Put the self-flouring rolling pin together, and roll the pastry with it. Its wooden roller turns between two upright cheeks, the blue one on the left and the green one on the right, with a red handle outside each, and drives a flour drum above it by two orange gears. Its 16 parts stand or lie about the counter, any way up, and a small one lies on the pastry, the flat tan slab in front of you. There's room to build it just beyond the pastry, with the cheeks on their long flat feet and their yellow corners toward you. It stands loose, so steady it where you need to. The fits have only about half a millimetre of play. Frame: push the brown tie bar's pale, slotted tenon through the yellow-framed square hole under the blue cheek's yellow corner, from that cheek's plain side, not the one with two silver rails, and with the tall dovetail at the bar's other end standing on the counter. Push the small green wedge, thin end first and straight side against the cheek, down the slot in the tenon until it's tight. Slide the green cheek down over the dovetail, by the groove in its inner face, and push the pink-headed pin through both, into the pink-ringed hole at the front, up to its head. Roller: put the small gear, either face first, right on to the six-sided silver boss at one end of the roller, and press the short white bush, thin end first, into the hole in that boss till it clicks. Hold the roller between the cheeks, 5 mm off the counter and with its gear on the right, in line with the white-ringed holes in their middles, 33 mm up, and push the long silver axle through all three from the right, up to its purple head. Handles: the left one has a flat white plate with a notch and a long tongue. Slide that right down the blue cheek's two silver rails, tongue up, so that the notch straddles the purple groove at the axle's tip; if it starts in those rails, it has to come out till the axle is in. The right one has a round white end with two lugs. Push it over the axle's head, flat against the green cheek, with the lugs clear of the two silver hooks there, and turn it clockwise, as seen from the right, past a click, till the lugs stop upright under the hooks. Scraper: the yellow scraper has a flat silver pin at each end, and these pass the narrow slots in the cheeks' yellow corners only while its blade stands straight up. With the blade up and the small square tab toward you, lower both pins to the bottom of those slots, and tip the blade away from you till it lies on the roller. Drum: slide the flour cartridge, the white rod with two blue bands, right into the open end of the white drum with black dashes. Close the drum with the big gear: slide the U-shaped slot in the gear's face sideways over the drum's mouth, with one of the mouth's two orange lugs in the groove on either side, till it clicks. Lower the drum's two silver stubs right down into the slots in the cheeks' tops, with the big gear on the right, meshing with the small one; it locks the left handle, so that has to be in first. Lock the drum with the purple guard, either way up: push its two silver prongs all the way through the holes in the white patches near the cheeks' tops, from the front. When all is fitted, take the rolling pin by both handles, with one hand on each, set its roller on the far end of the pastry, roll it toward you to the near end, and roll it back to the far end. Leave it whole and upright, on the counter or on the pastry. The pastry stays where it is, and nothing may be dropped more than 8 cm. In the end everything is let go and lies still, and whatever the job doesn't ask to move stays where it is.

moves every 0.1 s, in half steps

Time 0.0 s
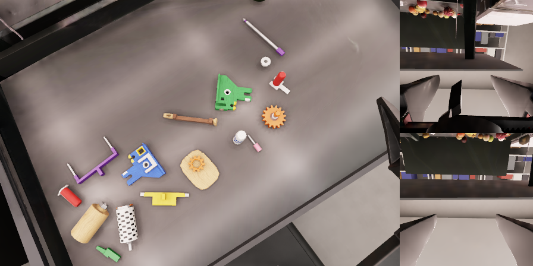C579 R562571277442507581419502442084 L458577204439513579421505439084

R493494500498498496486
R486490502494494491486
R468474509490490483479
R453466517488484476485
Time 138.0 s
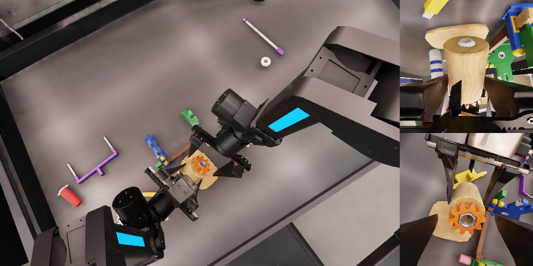C579 R501662258442571460423468555080 L495671255558549565431486571056

R533468522502498501492
R537474545508498499487
R540488560516498495490
R540514587528498489486
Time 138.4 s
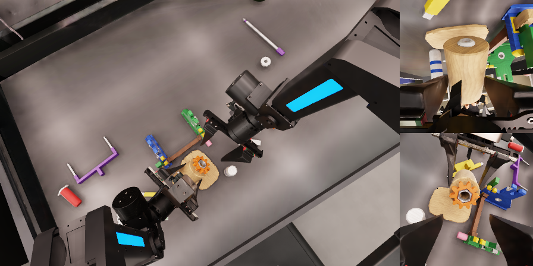C579 R508658268442574465423465553063 L495671255557549565431486571056

R536534609539498484490
R540548624545496479487
R552558625546494474491
R562556625545490469495
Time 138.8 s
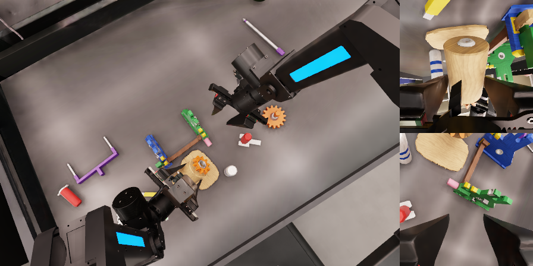C579 R515665292452587487418461541048 L495671255557549565431486571056

R570550624542490466500
R580544621540490462500
R588540617537488460500
R598536612534486458500
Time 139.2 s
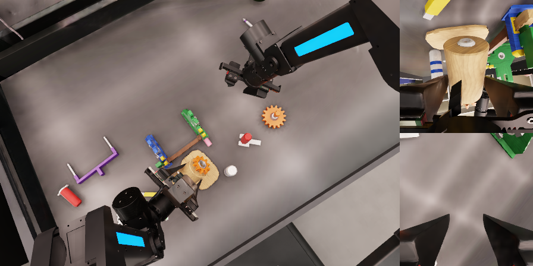C579 R528672316472596509408470526048 L495671255557549565431486571056

R604530609530486455500
R606524596524488453500
R603518583520488455500
R580512557513490465500
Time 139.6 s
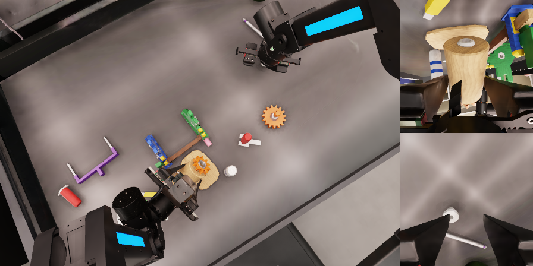C579 R546675335495597523402491517048 L495671255557549565431486571056

R560510537507492473500
R531508515503496485500
R513506502500498493500
R506506499
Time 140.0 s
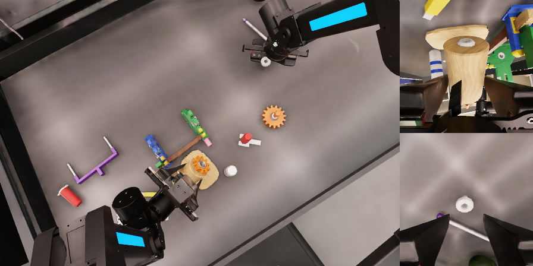C579 R551676338502597525401498514048 L495671255557549565431486571056

R504506498
R506506499
R506508499
R503506500
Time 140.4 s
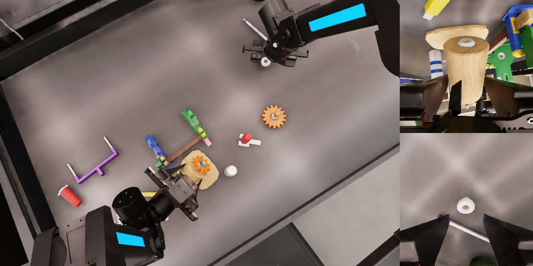C579 R551676338503597525401499514048 L495671255557549565431486571056

hold
hold
hold
hold
R499506502
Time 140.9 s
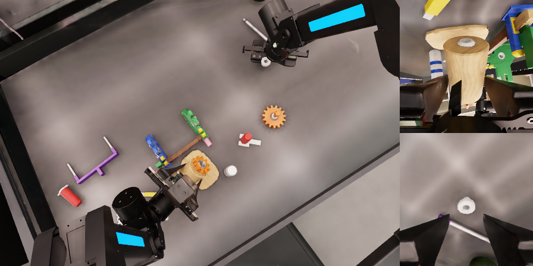C579 R551677338503597525401500514048 L495671255557549565431486571056

R499514504
R501524506
R501532506
R502532507
